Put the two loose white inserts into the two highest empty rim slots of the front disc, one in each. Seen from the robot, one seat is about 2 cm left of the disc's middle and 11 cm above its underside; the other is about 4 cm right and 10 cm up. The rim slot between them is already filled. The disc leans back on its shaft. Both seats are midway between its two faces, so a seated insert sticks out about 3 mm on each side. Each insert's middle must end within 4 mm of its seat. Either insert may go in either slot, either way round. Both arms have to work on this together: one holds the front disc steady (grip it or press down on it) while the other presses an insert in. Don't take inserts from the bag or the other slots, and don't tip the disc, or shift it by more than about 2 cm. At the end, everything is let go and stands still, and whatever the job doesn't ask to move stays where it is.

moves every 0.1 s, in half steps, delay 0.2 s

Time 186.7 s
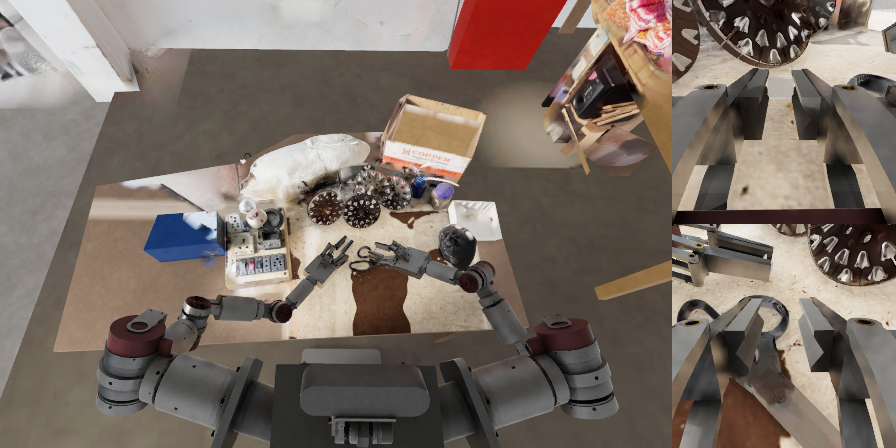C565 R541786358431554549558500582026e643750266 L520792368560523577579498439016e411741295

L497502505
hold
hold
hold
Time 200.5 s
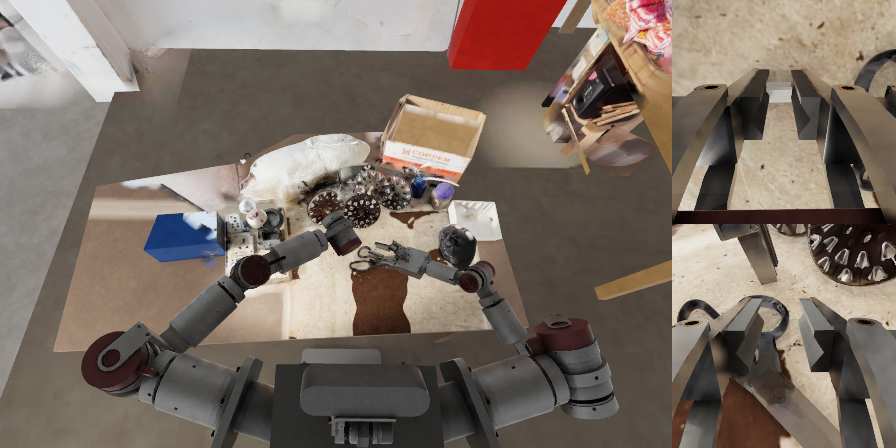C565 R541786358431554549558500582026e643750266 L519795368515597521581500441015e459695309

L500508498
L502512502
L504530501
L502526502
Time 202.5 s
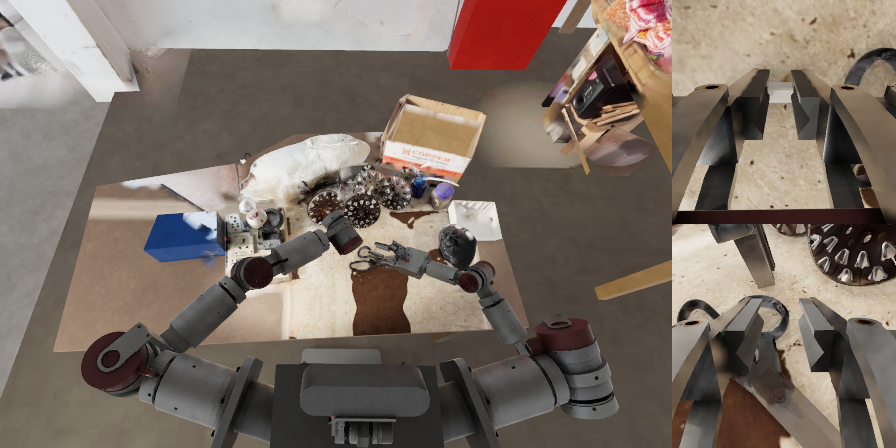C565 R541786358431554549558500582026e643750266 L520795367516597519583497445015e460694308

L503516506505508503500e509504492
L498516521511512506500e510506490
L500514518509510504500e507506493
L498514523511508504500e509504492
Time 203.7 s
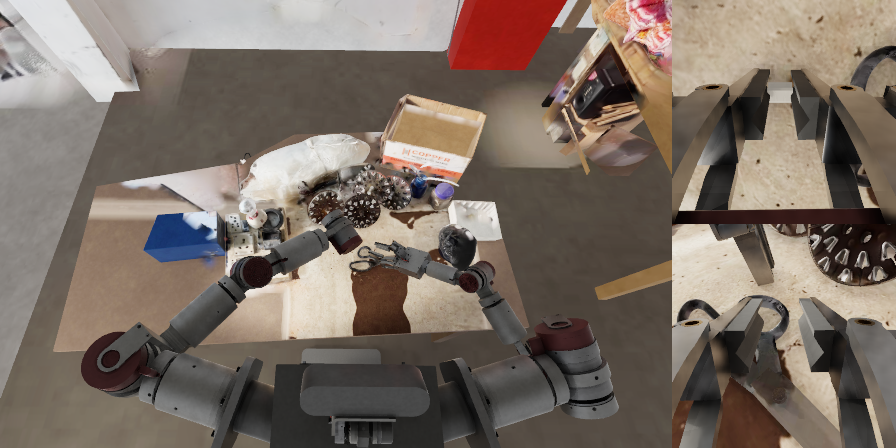C565 R541786358431554549558500582026e643750266 L519795367515597520583499444015e460695309

L504508497e513498491
L504508501e514498489
L504510501e514500489
L502506498e515494491
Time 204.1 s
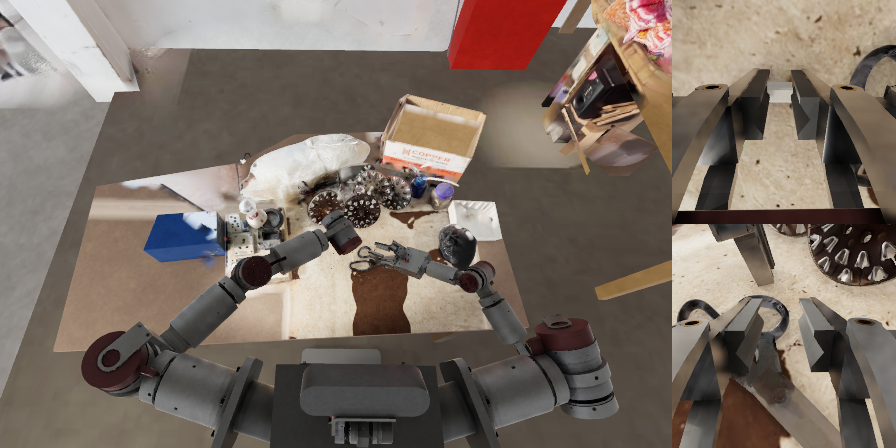C565 R541786358431554549558500582026e643750266 L519795368515597520582499443015e459695309

L504508501e514498489
L504508501e516498489
L502508498e516494489
L504508501e516496489
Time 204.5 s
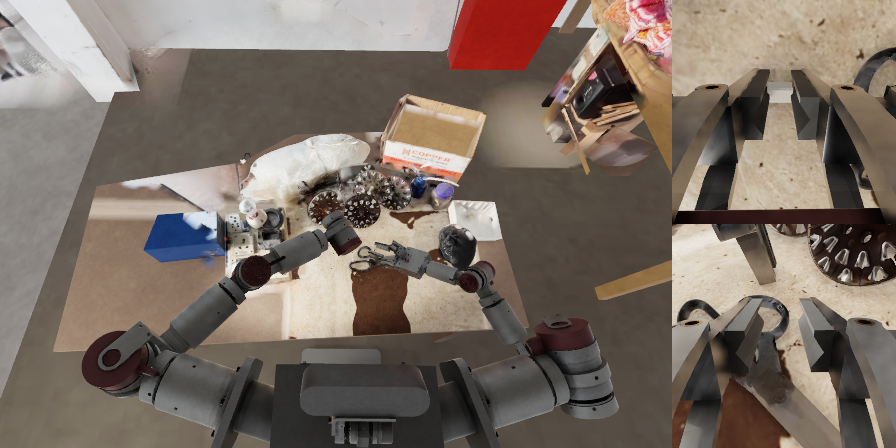C565 R541786358431554549558500582026e643750266 L519795367515597520582499443015e459695309

L503506504e518494488
L500506500e518492488
L503510504502504502500e518494488
L502504500e518490488
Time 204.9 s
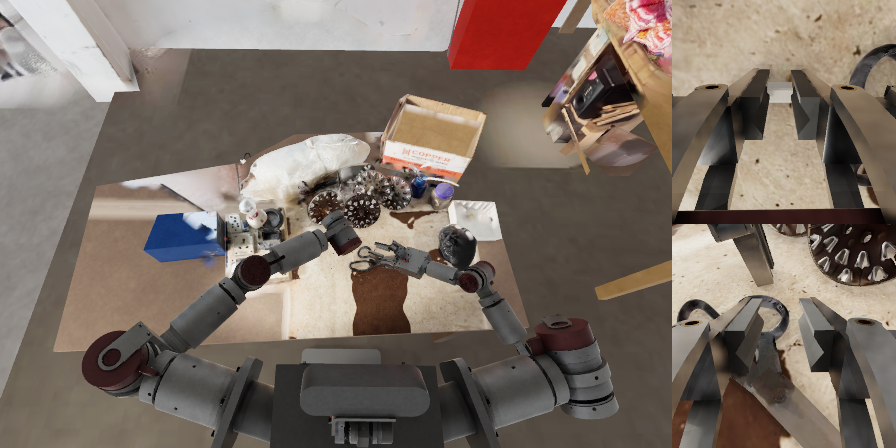C565 R541786358431554549558500582026e643750266 L519795367515597520582499443015e459696309

L504510507504506501500e518496488
L500506502e518490488
L502510508504504501500e518494488
L502508510504504501500e518494488
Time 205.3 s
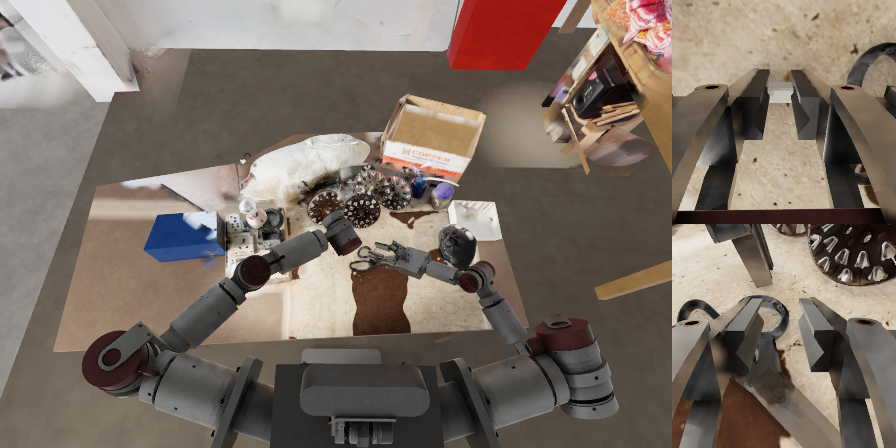C565 R541786358431554549558500582026e643750266 L519795366515597519582498443015e459696309

L501504504e518490488
L502510508505506503500e518496486
L500506502e518490488
L500510512507506503500e518496486
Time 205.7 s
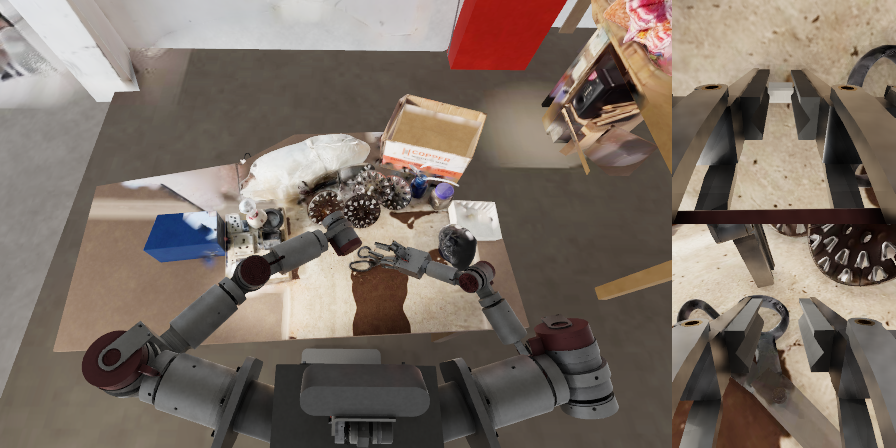C565 R541786358431554549558500582026e643750266 L519795366515597519583498444015e459696309

L504508507e518494488
L504510507507508503500e520496486
L500506502e518492488
L504510507504506501500e520494486
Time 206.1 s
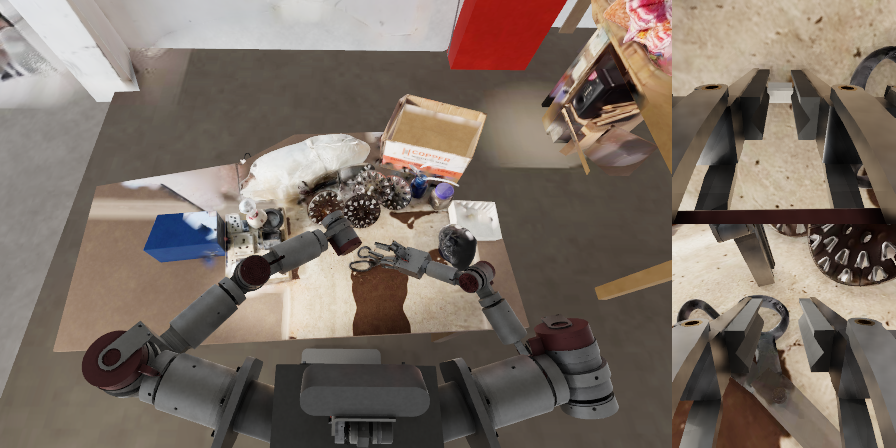C565 R541786358431554549558500582026e643750266 L519795367515597519583498444015e459696309

L502508510504506501500e518494488
L500510512507506503500e518494486
L499506506e518492488
L498510523509504502500e518496486
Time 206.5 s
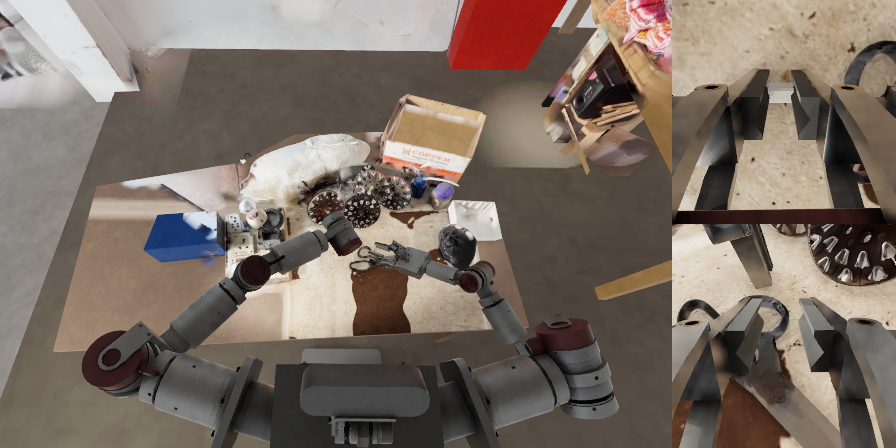C565 R541786358431554549558500582026e643750266 L519795365515597518582497444015e459696309

L499504504e518492488
L500512512507506503500e520496486
L502506502e520490488
L502510502e520492486
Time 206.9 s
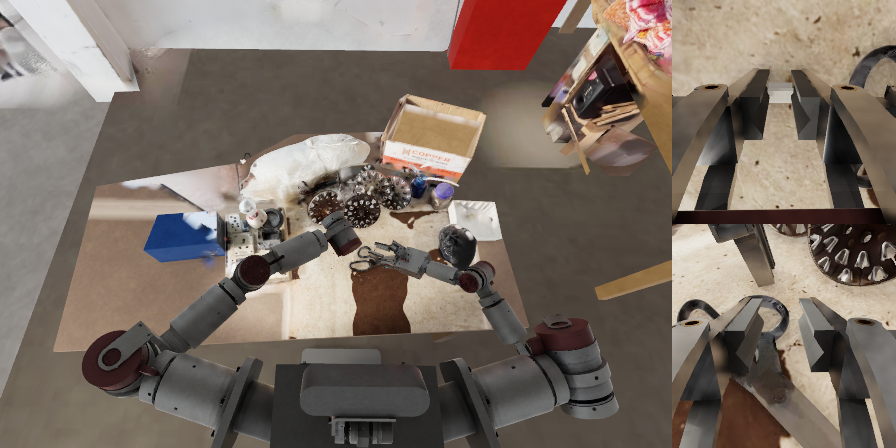C565 R541786358431554549558500582026e643750266 L519795367515597520582499443015e459696309

L502508500e518492488
L500504500e518490488
L499510506e518494488
L500504502e518490488
